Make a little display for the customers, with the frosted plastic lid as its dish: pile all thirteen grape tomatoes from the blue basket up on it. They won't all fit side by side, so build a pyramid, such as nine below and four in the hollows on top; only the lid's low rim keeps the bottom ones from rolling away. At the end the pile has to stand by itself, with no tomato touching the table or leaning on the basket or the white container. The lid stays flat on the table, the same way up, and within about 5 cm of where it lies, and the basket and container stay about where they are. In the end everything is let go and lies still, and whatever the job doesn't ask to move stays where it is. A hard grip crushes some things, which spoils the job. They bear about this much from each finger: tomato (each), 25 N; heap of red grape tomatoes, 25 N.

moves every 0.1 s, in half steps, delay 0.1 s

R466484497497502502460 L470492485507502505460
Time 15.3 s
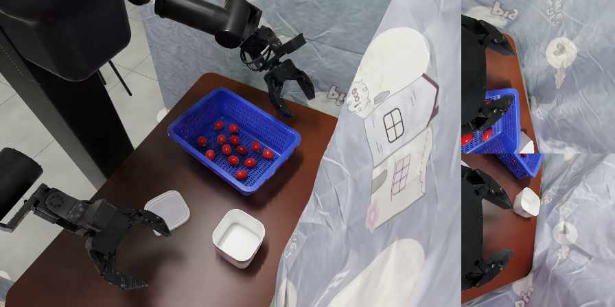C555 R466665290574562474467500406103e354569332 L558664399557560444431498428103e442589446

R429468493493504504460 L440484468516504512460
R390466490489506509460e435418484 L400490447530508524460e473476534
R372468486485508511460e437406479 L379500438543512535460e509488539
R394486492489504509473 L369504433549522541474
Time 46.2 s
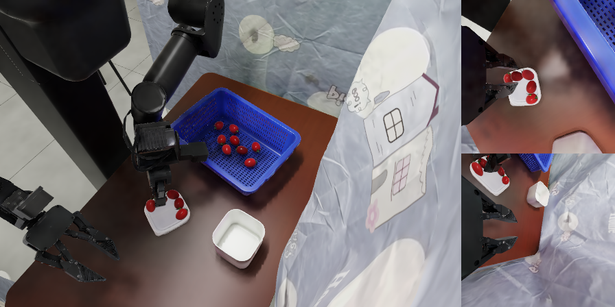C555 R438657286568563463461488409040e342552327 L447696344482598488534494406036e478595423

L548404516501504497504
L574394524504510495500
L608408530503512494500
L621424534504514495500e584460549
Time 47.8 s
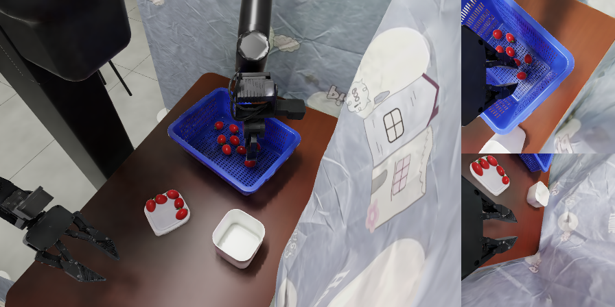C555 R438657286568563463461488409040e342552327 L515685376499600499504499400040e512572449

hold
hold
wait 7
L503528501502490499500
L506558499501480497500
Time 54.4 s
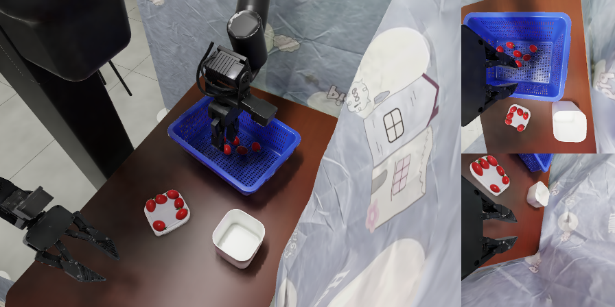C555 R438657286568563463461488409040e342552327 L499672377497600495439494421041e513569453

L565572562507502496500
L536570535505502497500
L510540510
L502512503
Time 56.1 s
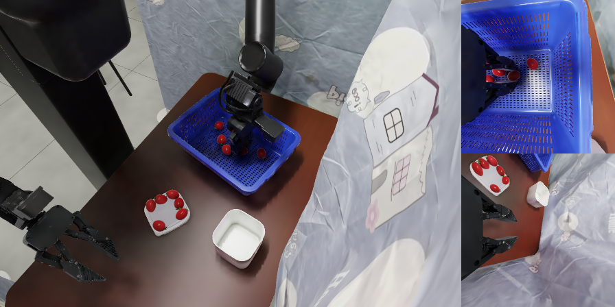C555 R438657286568563463461488409040e342552327 L510697388500600500431500427028e512573448

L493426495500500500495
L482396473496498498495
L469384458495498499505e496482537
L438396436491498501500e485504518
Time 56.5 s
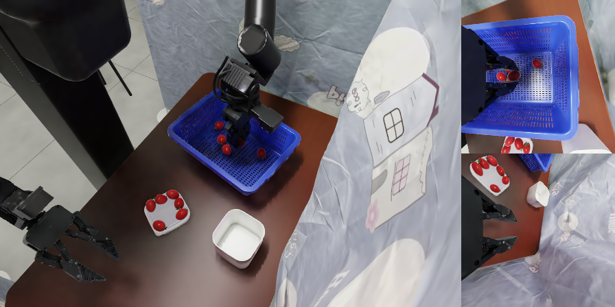C555 R438657286568563463461488409040e342552327 L506682386500600500432501427028e513570452

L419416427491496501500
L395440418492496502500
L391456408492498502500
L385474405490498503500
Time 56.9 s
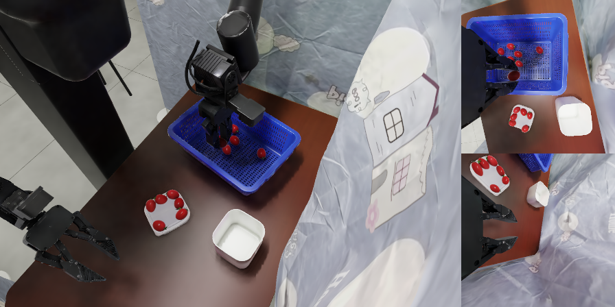C555 R438657286568563463461488409040e342552327 L488666369502600495434498425028e508575449

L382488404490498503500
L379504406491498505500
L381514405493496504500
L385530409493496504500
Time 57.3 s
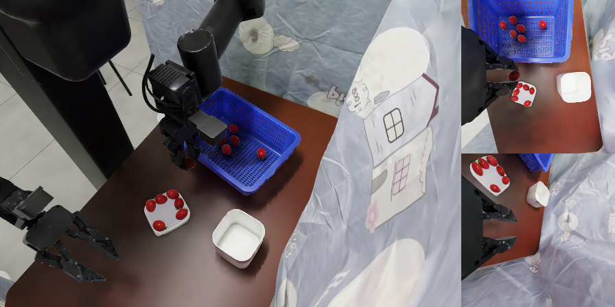C555 R438657286568563463461488409040e342552327 L470666353501599490436493424028e500585437

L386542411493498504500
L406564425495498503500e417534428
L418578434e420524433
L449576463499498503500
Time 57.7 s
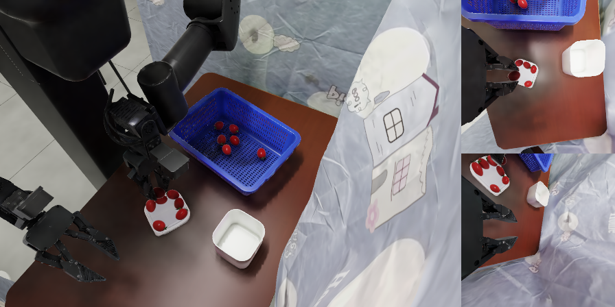C555 R438657286568563463461488409040e342552327 L449679335500599485437489423028e485594422

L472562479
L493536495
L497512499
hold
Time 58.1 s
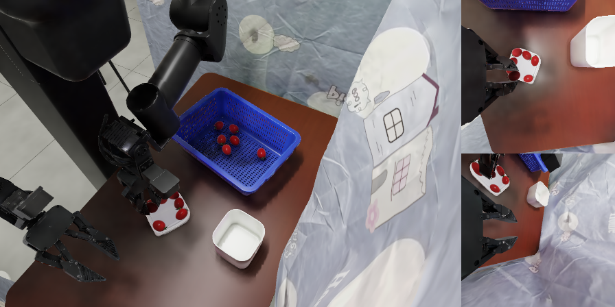C555 R438657286568563463461488409040e342552327 L446686332500599485438488423028e479595416

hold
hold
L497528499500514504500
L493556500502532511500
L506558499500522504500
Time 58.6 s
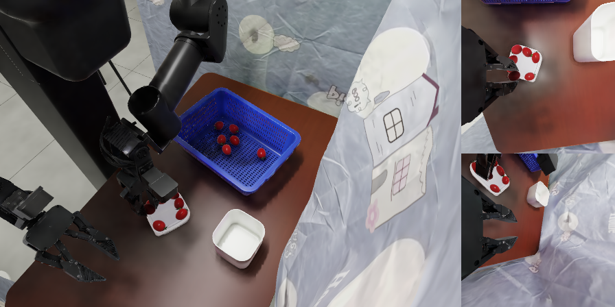C555 R438657286568563463461488409040e342552327 L443690332495599485432485428028e479595415

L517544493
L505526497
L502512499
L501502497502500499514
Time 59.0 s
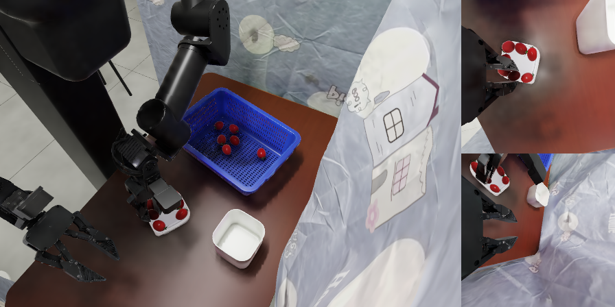C555 R438657286568563463461488409040e342552327 L444698332493599485428485432028e480594410

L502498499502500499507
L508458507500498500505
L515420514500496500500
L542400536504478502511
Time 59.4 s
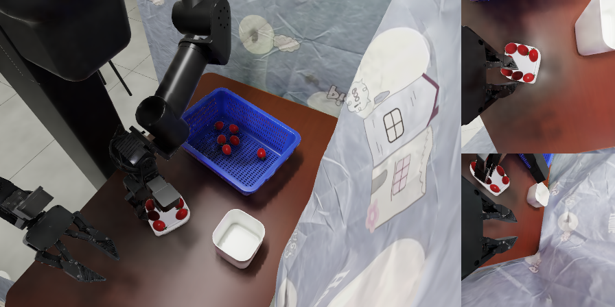C555 R438657286568563463461488409040e342552327 L445690333493599486429486431036e482594415

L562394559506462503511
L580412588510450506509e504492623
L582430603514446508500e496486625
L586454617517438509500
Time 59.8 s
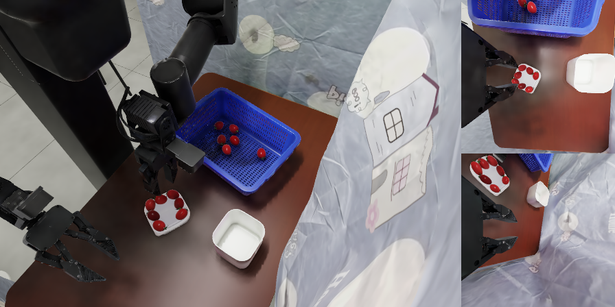C555 R438657286568563463461488409040e342552327 L460672348494599492455490411046e485592435

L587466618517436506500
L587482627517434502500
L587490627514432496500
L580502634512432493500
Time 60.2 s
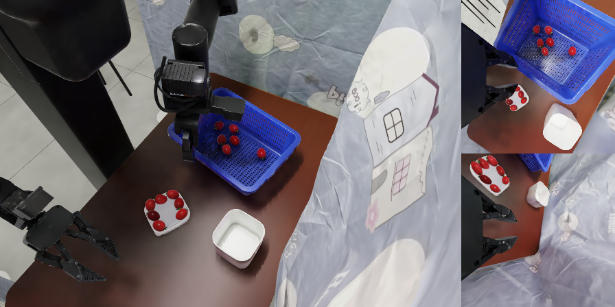C555 R438657286568563463461488409040e342552327 L476667368494600498495497400046e484586453

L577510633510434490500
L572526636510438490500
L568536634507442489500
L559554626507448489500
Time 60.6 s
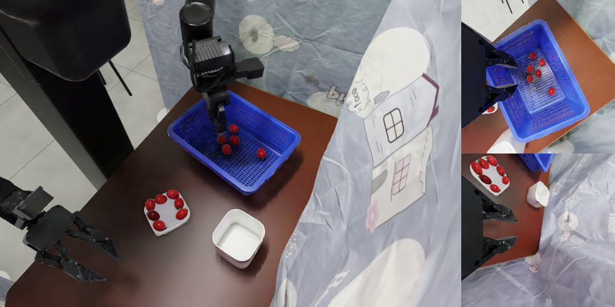C555 R438657286568563463461488409040e342552327 L492670392502600501541501409046e480577469

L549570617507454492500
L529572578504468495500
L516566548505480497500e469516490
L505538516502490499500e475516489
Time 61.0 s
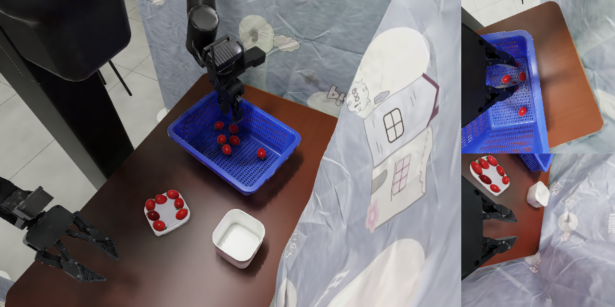C555 R438657286568563463461488409040e342552327 L501684412507600506566500425046e476574474

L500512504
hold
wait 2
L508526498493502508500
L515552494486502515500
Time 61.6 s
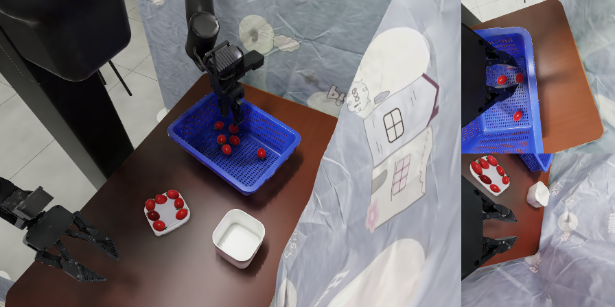C555 R438657286568563463461488409040e342552327 L500688411503600504566501425047e474576472

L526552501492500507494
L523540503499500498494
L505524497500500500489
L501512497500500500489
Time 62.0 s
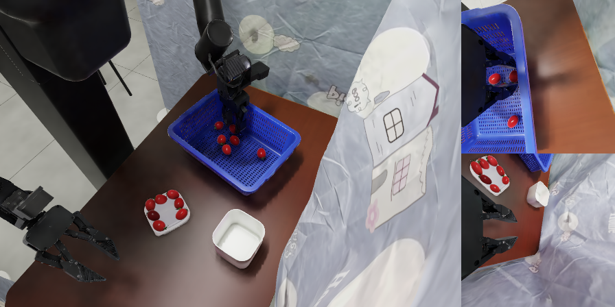C555 R438657286568563463461488409040e342552327 L503697412500600500566500425040e476577471

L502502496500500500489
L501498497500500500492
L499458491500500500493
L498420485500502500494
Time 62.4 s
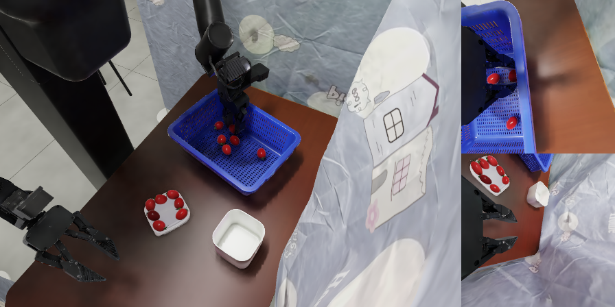C555 R438657286568563463461488409040e342552327 L503694411499600501567501426035e476577471

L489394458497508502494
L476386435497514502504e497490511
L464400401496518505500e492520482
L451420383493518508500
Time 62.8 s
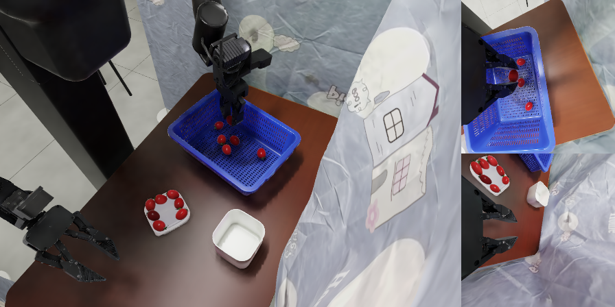C555 R438657286568563463461488409040e342552327 L498673401497600501560503420035e477576471

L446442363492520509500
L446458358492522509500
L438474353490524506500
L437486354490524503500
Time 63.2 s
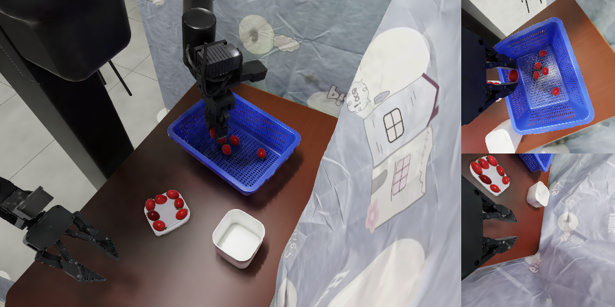C555 R438657286568563463461488409040e342552327 L487665375491600498547502412035e474586457

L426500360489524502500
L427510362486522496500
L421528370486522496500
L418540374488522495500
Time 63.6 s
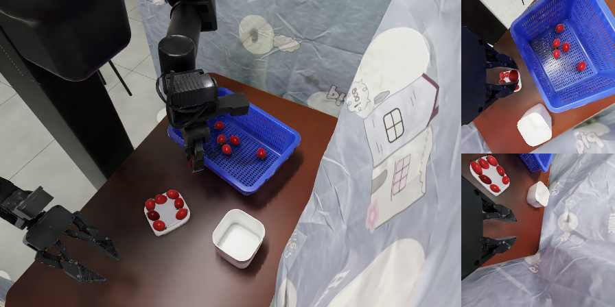C555 R438657286568563463461488409040e342552327 L472668348492599491533495406035e470594438

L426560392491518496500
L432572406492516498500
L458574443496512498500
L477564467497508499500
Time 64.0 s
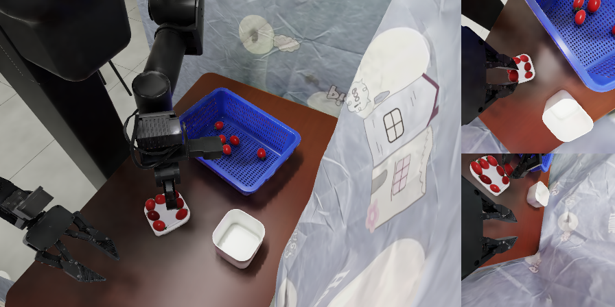C555 R438657286568563463461488409040e342552327 L459681330493599486522488403035e465596423

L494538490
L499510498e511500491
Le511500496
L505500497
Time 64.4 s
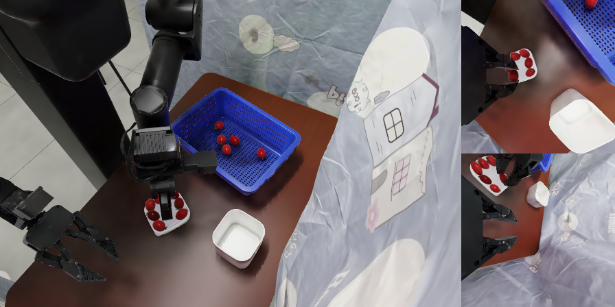C555 R438657286568563463461488409040e342552327 L458686329492599486521488403035e465596419

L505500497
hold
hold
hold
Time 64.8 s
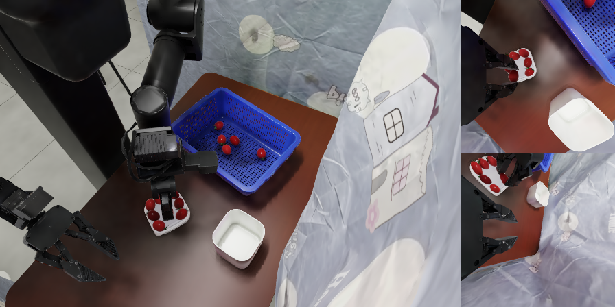C555 R438657286568563463461488409040e342552327 L458686329493599486521488403035e465596418

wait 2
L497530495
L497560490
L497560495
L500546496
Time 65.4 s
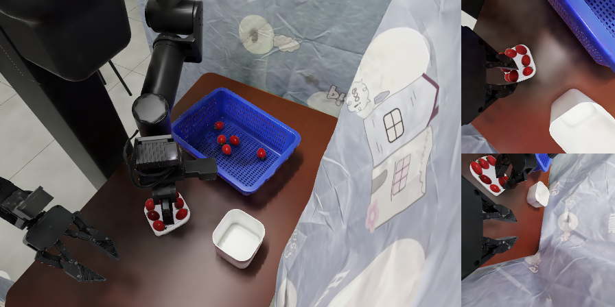C555 R438657286568563463461488409040e342552327 L457695328492599486520488403035e465596415

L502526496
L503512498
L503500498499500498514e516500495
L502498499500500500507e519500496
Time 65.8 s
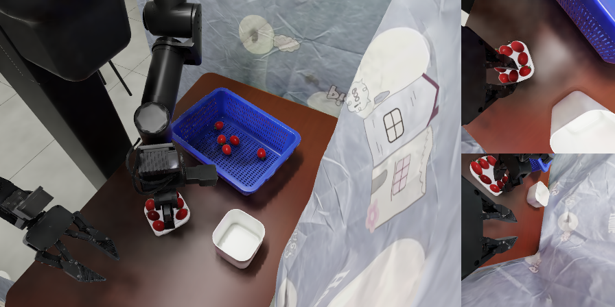C555 R438657286568563463461488409040e342552327 L457698327492599486521488403037e465596413

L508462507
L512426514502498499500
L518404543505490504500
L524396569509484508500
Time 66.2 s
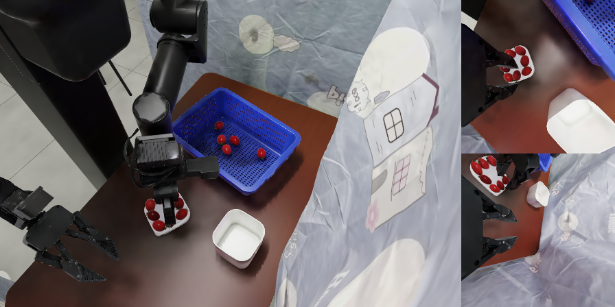C555 R438657286568563463461488409040e342552327 L460685331492599488523490403043e469596420

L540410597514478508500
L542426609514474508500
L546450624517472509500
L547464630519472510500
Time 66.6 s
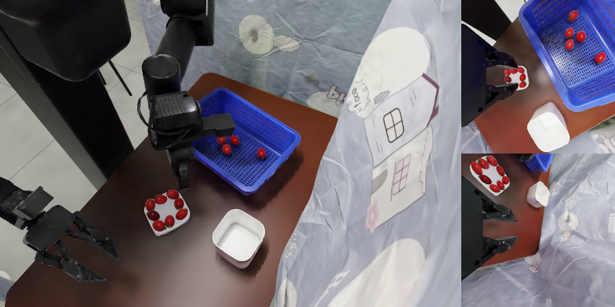C555 R438657286568563463461488409040e342552327 L468671348489599496537500407043e474595433

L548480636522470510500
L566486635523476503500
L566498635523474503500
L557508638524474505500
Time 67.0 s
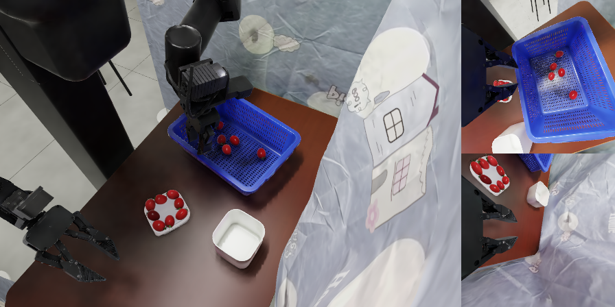C555 R438657286568563463461488409040e342552327 L480666377482598508557517419042e489586450

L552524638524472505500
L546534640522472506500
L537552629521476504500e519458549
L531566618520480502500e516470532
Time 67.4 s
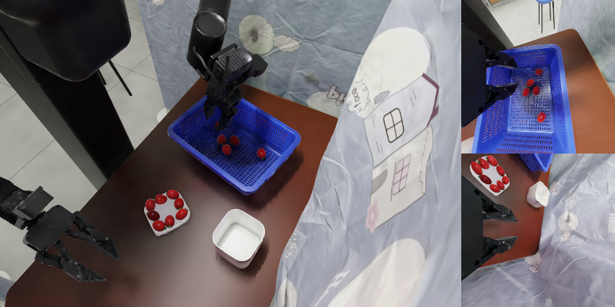C555 R438657286568563463461488409040e342552327 L489672399477596516569527433042e492579460

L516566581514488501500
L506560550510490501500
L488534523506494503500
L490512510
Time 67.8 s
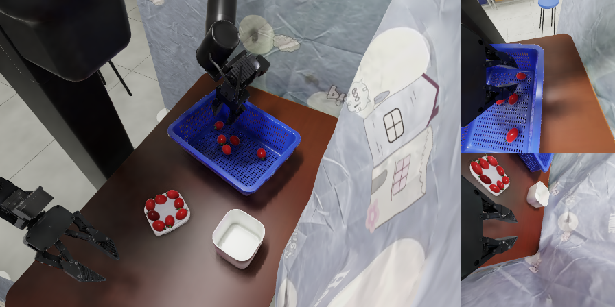C555 R438657286568563463461488409040e342552327 L493684413476594522574533441042e493577463

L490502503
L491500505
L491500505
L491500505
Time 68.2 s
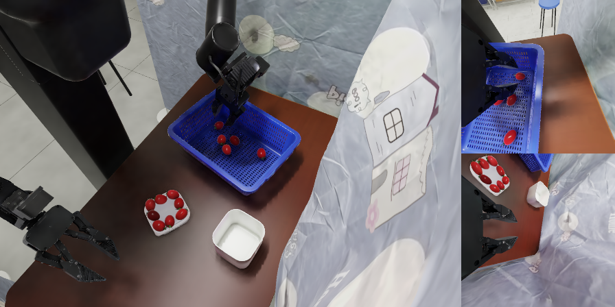C555 R438657286568563463461488409040e342552327 L493684413476594523574533442042e493578463

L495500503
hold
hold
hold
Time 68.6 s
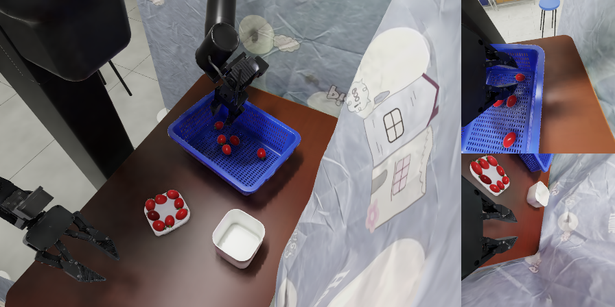C555 R438657286568563463461488409040e342552327 L492684413475594523574534442042e493578463

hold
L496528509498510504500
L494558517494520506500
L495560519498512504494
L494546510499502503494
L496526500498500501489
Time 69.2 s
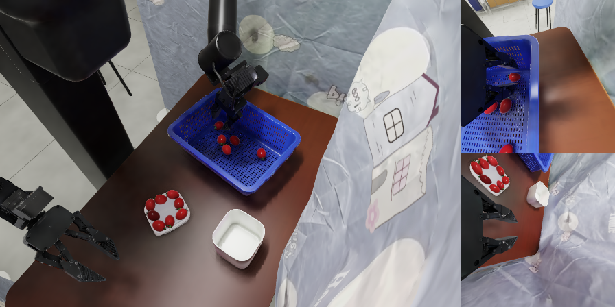C555 R438657286568563463461488409040e342552327 L491695416474594522568534435038e492579462

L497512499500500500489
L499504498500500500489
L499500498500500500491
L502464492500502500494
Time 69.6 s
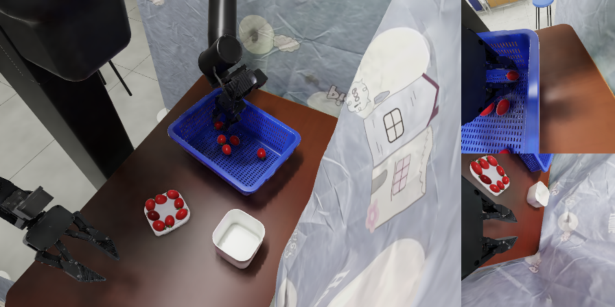C555 R438657286568563463461488409040e342552327 L490696416474594522568534435027e492579461

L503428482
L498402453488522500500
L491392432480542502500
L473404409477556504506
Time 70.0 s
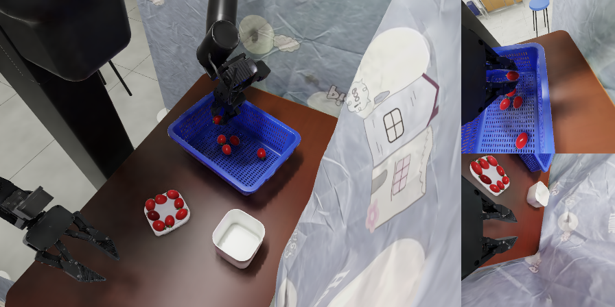C555 R438657286568563463461488409040e342552327 L489678408476595521557531424027e495576463

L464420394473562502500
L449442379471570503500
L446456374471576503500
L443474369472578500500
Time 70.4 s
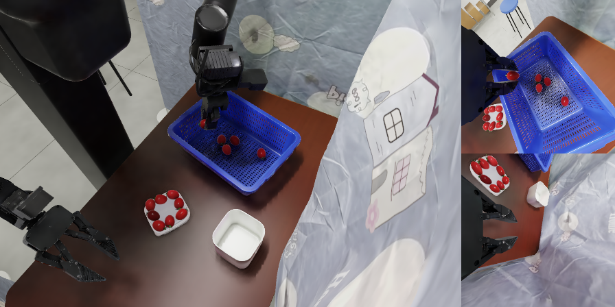C555 R438657286568563463461488409040e342552327 L481667390481597515519518404027e500576459

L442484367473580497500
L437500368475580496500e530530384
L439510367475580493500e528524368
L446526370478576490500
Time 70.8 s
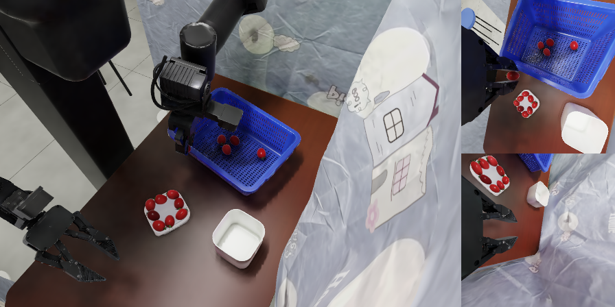C555 R438657286568563463461488409040e342552327 L468665365488599506463501407027e503582440

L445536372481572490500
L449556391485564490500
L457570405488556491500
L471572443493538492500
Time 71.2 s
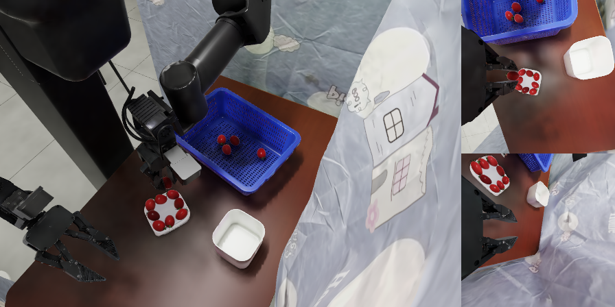C555 R438657286568563463461488409040e342552327 L457675342495600497424494436027e503585414

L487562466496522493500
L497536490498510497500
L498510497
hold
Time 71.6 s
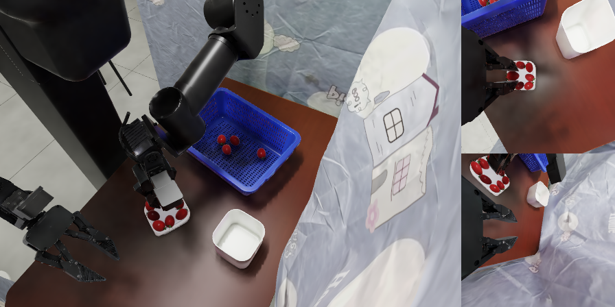C555 R438657286568563463461488409040e342552327 L454685336498600495415495447027e499585403

hold
L499532498
L498564497
L495566503
L491550505
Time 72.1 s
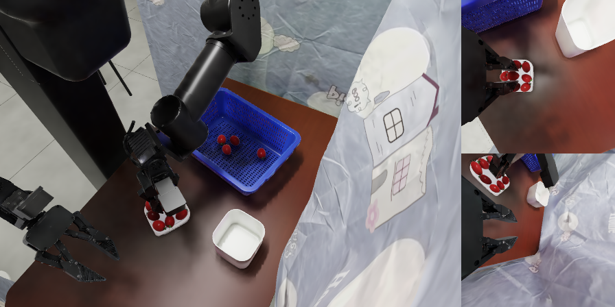C555 R438657286568563463461488409040e342552327 L455694335498600494415495448027e497586401

L492528502
L494512501e479510503
L493502500501500502514e482510508
L492500502502498503507
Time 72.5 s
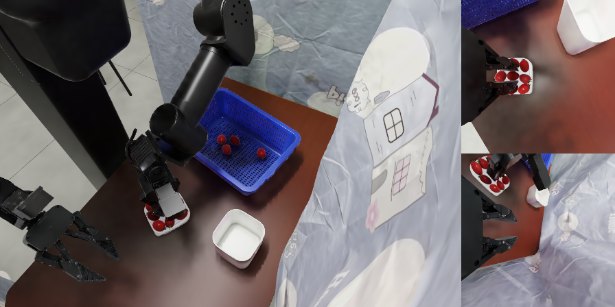C555 R438657286568563463461488409040e342552327 L455697335498600494414495448028e494587400

L502458508501500502505
L507418512
L532390528500504500505
L553380548499506498505e560484583
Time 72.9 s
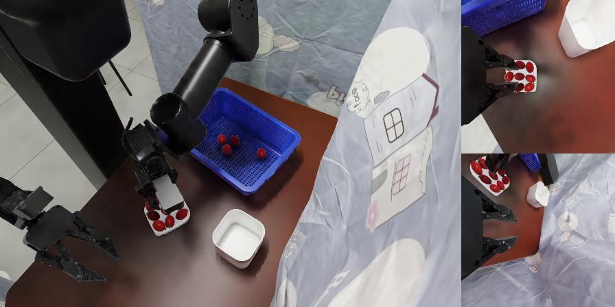C555 R438657286568563463461488409040e342552327 L455684340497600497414495449035e499586408

L582400575500508496500e566474603
L590424591500506500500
L604456608502508496500
L616474609501508495500
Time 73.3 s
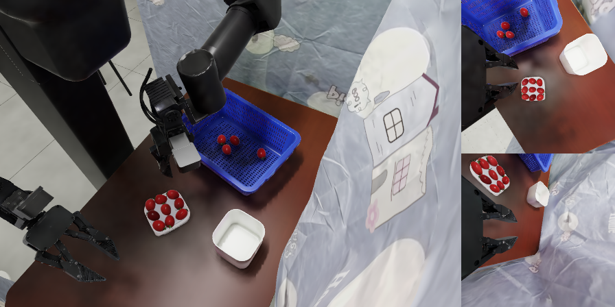C555 R438657286568563463461488409040e342552327 L470668357497600498411496455039e511579427

L614502614501510495500
L616520613501508495500
L602550605504506495500
L588572597504506495500
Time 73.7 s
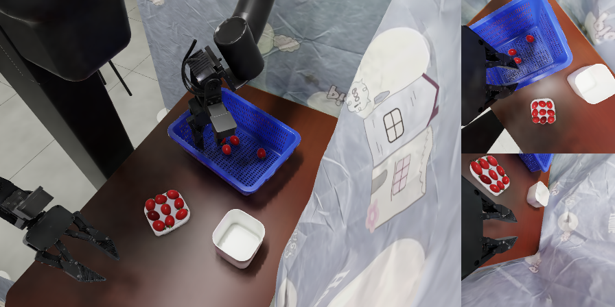C555 R438657286568563463461488409040e342552327 L490672378499600498408498461039e518569443

L554576566503506498500e485502527
L529570539e480520505
L504540511
L499514505
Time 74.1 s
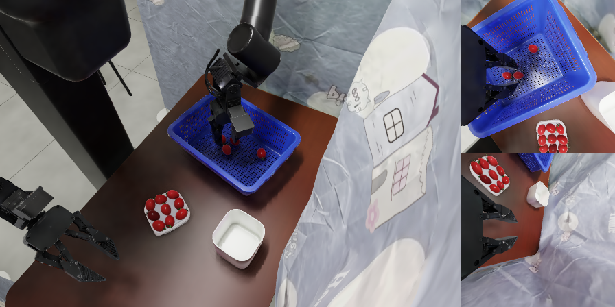C555 R438657286568563463461488409040e342552327 L497685387499600500407499463039e517568448

hold
hold
hold
hold
hold
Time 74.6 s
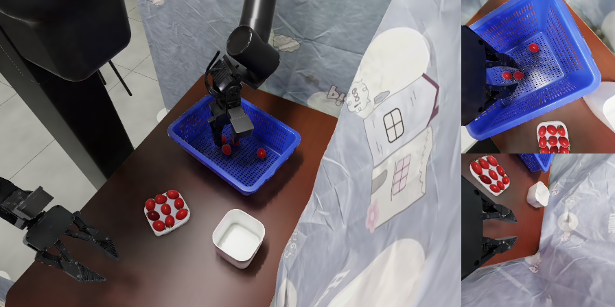C555 R438657286568563463461488409040e342552327 L497685387499600499407499463039e517569448

hold
hold
L500530504502510499500
L501562509502520499500
L494564510502514499494
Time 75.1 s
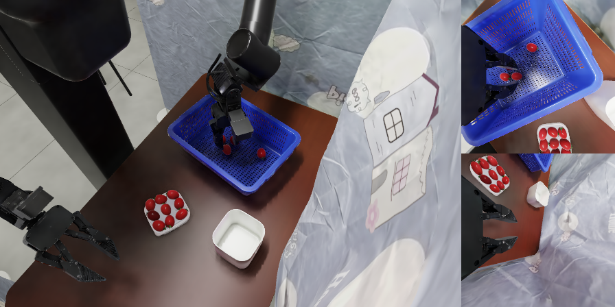C555 R438657286568563463461488409040e342552327 L498689387500600499405500468039e516570446

L493550508502504499494
L495530503503502501489
L495514503501502502489
L497502499500500500490
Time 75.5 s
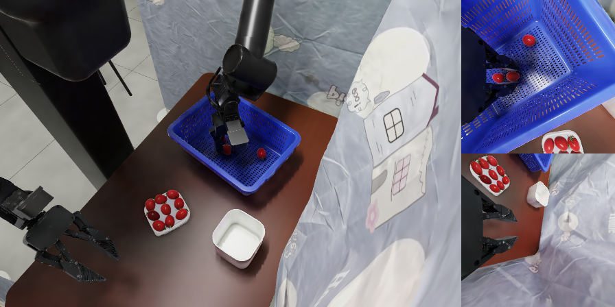C555 R438657286568563463461488409040e342552327 L498697388500600500404500472028e515573443

L501498502500500500494
L497462499
L495426496
L488394468497488499500e502482536
